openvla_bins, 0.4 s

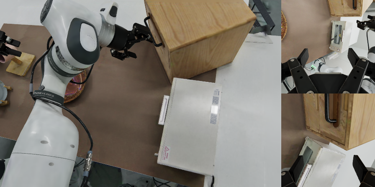R 12 -166 675, 68 9 72, 66 -49 -57, 87. L -460 -166 695, 86 27 43, 49 -24 -84, 84. Camera 925, -18 -35 -92

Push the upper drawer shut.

done
